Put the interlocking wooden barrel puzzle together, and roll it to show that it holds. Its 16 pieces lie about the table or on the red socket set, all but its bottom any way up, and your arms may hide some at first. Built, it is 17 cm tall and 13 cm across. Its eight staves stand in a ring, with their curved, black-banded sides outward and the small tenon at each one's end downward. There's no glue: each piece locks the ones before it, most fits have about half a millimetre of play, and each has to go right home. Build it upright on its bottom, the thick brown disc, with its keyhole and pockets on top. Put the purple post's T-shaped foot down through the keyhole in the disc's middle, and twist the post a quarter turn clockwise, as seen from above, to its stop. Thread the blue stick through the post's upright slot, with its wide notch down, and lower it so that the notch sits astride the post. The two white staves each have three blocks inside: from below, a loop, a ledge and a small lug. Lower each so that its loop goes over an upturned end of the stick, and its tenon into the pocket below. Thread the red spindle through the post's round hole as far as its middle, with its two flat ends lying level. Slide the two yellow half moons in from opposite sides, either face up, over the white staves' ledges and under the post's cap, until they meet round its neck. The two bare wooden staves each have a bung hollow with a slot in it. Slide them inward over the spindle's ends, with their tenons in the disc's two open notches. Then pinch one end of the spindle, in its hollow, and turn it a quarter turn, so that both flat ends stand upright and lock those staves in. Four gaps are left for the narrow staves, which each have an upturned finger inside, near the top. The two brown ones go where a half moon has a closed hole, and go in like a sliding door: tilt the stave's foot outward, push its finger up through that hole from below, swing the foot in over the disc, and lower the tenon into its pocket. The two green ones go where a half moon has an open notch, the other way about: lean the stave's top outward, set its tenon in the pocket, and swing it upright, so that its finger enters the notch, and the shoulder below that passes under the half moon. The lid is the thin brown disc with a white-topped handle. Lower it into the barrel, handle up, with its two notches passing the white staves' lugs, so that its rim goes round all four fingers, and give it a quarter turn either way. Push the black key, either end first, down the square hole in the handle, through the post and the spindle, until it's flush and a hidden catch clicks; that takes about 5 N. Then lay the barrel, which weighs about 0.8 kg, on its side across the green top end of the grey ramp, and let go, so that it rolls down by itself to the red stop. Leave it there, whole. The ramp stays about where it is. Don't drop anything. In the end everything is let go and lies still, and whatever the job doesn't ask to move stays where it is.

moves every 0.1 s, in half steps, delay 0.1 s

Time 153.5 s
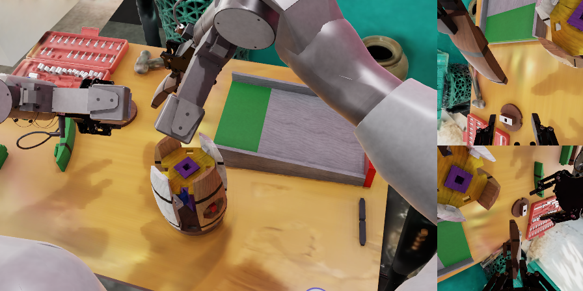C552 R474619380460580544420446526010e552585293 L444639382542575551493559419051e342582315

R495498487461562492491e474432557 L484548503433476466500
R498508490461564492491e482382559 L481548508435476467500
R516522498462566486491 L481550506435476467500
R518528500464566485491 L480552504435478467500
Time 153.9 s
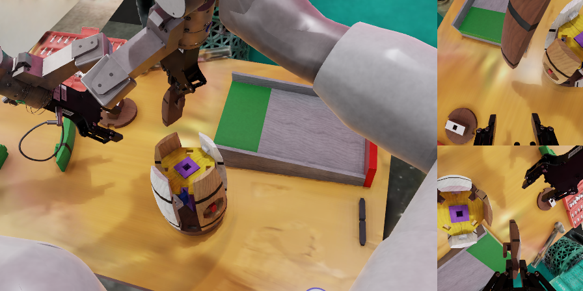C552 R474622376485595528448468579010e544571305 L442649381558580515519504402051e346588315

R514546497462566488491 L481550506441480472500
R514558497461566488491 L483544508447480475500
R510560498471548490491e435472531 L489532505461486482500
R507554503484530491491 L489526505473490488500
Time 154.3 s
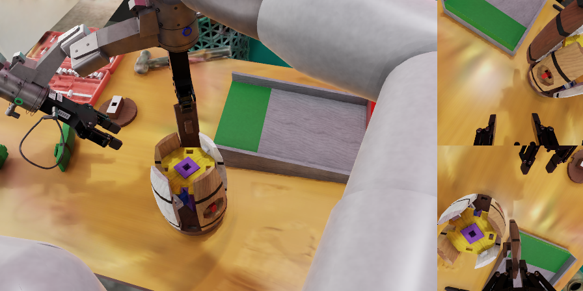C552 R476632374498600506483493598010e534560312 L439657381571571495527466410051e350592316

R504556501493514495491 L497514503486494493500
R499562496 L497508503
R499554494e492506502
R499540496e491494504
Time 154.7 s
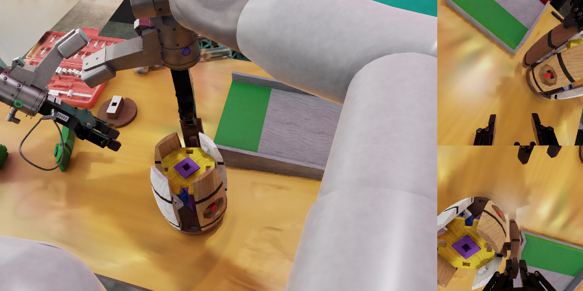C552 R476645374500600501493499600010e529562314 L439659382574567491529457414051e352593317

R504516501
hold
hold
hold
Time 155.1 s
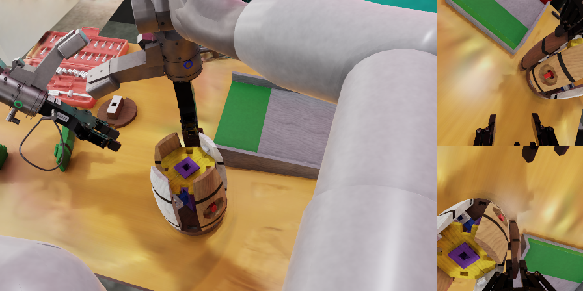C552 R477647374501600501492499600010e528561315 L439659382574567491529457414051e352593317

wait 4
R498498500
hold
Re497478503
R500498500e497472503
R507494503
R502496502
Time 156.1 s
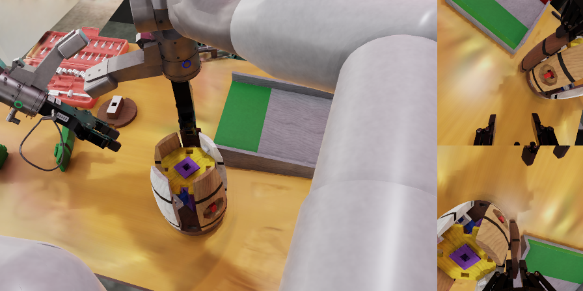C552 R476647374501600501493499600010e527558315 L439659382574567491529457414051e352593317

R500498498502500500491
R500500498
R501500496e500482500
R501500494e502478500
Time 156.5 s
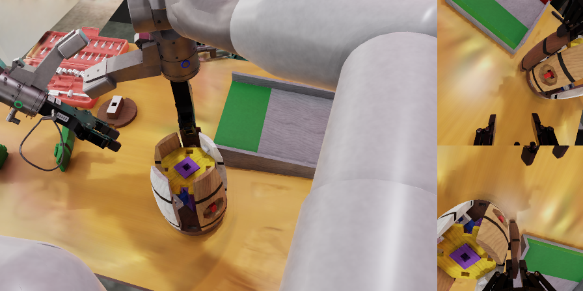C552 R476647374501600502493498600010e527557315 L439659382574567491529457414051e352593317

R503498493503498497491
R498498490506498499491
R498500490506500501491
R499500496
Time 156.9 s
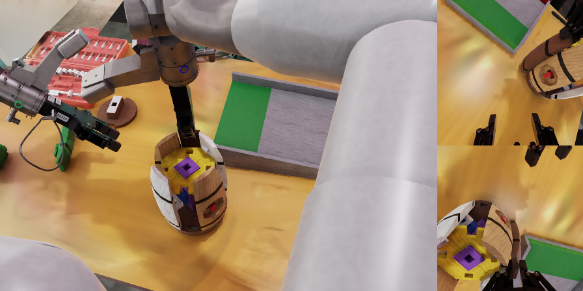C552 R476647372502600505493495600010e528555315 L439659382574567491529457414051e352593317

R499498496504502499491e504488499
R499498494506504499491e507488496
R502498491506508501491
R502500489505514503491
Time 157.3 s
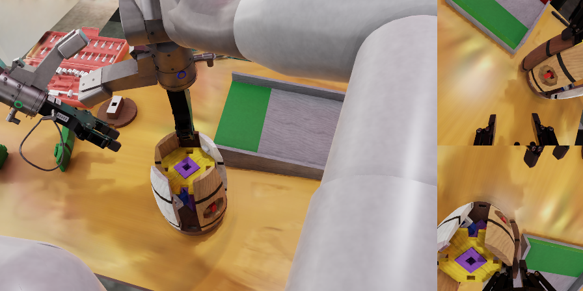C552 R476646372502600509495491600010e530554314 L439659382574567491529457414051e352593317

R500500490505516503491
R497502488504514501491
R497502486504508501491
R497502486504504501491
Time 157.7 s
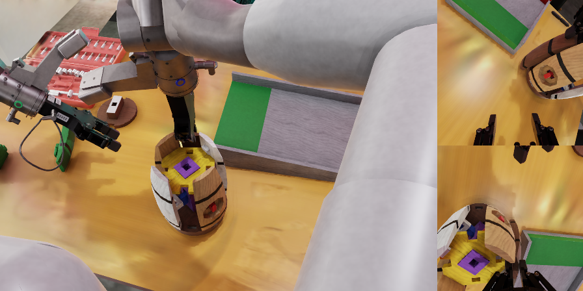C552 R476646371503599513506487599010e533555313 L439659382574567491529457414051e352593317

R497502486504504501491
R498502490
R498504492
hold
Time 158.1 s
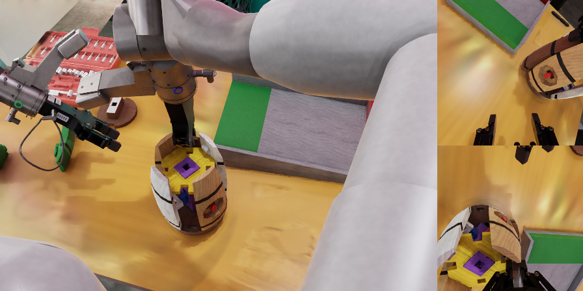C552 R476646369503599516508484598010e535556312 L439659382574567491529457414051e352593317

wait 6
R500496500
R500492500
R500490498502500500491
R500490500
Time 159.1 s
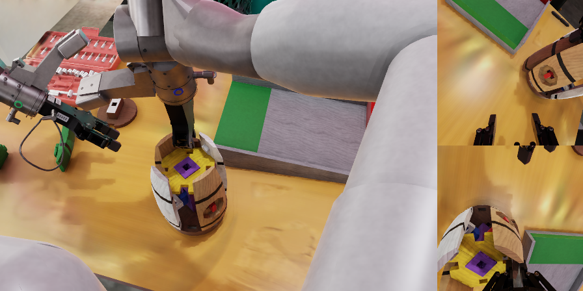C552 R476646368503599516508484598010e535556312 L439659382574567491529457414051e352593317

R500490500
R500488502
R500486502
R500488500e496478501
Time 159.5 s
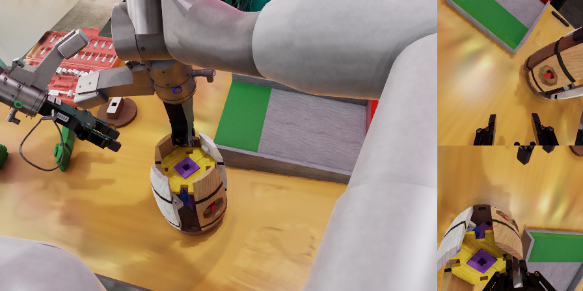C552 R476644368503599516508484598010e536555312 L439659382574567491529457414051e352593317

R500492500e496478501
R502490502
R500490500
R500490500
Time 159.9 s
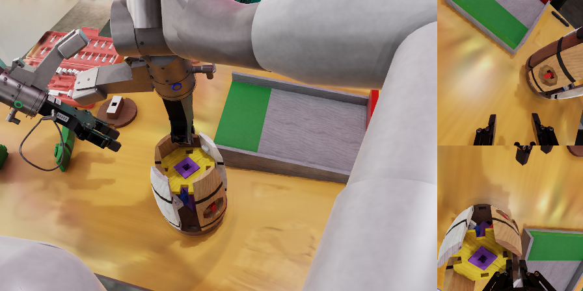C552 R476642368503599516508483598010e535552312 L439659382574567491529457414051e352593317

R500490500
R500492500
R500494502494498499491
R501496504486498501491
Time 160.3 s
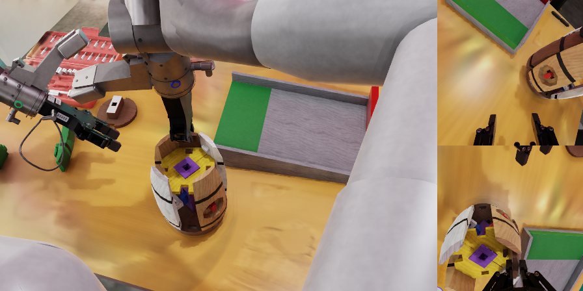C552 R476641367503599515508484598010e535551312 L439659382574567491529457414051e352593317

R502498510485500499491
R502498510487502499491e471482508
R502498508490502500491
R503498505492500500491
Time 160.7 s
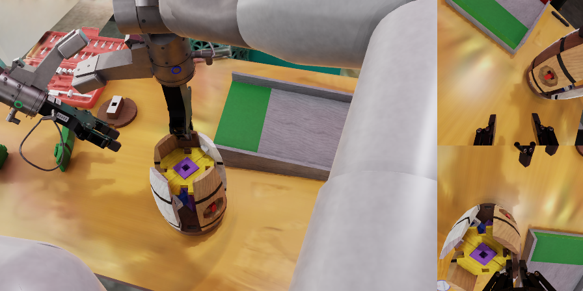C552 R475641368502600505508495600010e531549313 L439659382574567491529457414051e352593317

R503498505
R503498503
R502500502
R502502502
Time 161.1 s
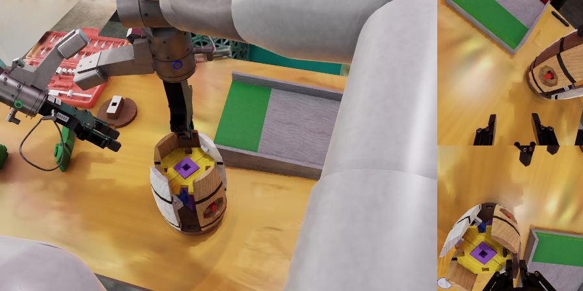C552 R476641368502600502508498600010e529549314 L439659382574567491529457414051e352593317

R500506502
R500508502
R502510502
R502508502
R502504502
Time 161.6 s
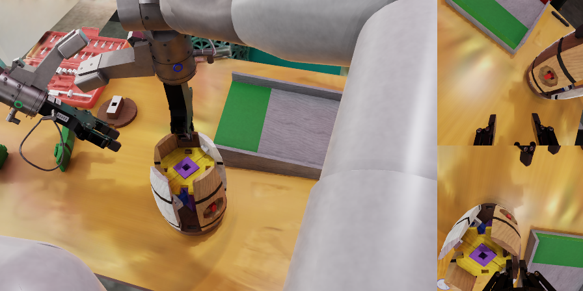C552 R476642368502600502508498600010e529549314 L439659382574567491529457414051e352593317

hold
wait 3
R500500502500500500514
R500500500500500500507
R498490498 L484500500507512503500
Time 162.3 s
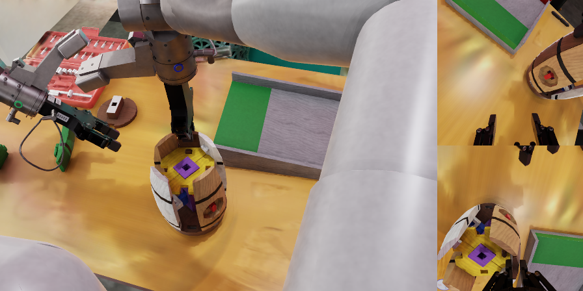C552 R476643369502600502508497600015e529549314 L439659382574567491529457414051e352593317

R498478498 L465502500514524507500
R498458498 L438504506523540511483
R498446498 L422504507530552514483
R493438495505482497500 L412504509530552516489
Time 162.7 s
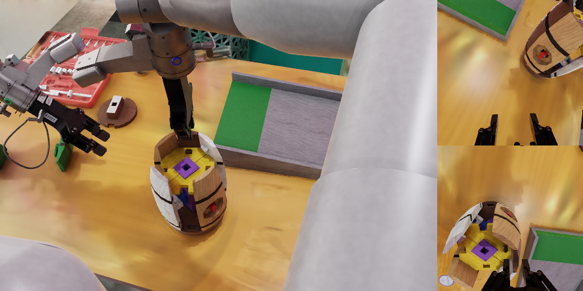C552 R476638368502600502508498600017e529546313 L430660381567572483508470405041e352590320

R488436490511466493500 L414502509530552516500
R479456480517438486510 L414502509530552516500
R476476475522416479510 L414502509530554514500e490456512
R474486465523410476506 L413502507530554514500e486454509
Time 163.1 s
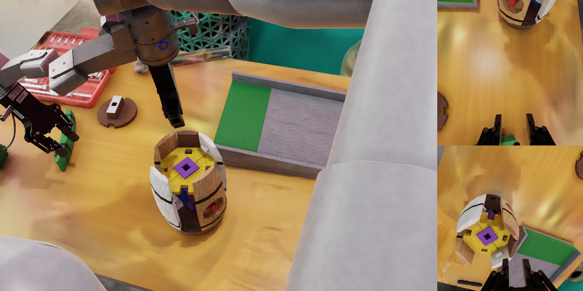C552 R472629365507598516465488593025e529536311 L411661381549584476465494406035e351583322

R474486467526410478500 L408504508531554518500
R474486465524412478500 L413502507532554515500
R476486464524412478500 L419502506532554513500
R476486466524412478500e514470480 L416502502530554514500
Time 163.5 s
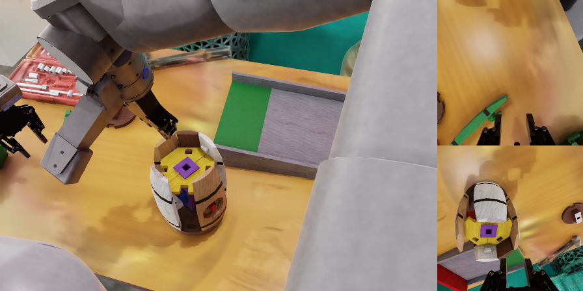C552 R466627360505593536418483555026e529528308 L395663383532593480434506425035e348576322

R478488466523412476500e518476480 L416502502530554516500e467462481
R474490465524412478500 L417502504530554516500e464462475
R476488464524412478500 L414500501528554516500
R480488466524414478500 L418500502530554514500
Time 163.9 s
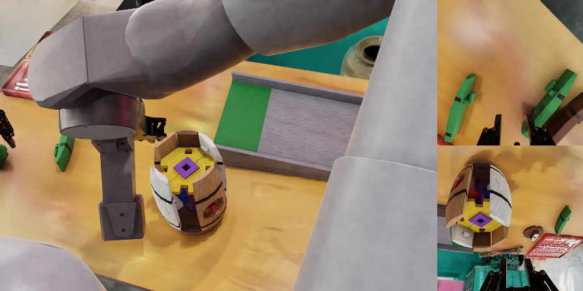C552 R459624353486584553402496480026e532521303 L375664384513599495407510465035e340571316

R480488467524414478500e534492478 L420502501529554512500
R480488467523414476500e543504480 L432502497525548511500
R476490466522416481500 L438502496521542510500
R479492470521424483500 L456502497516530507500
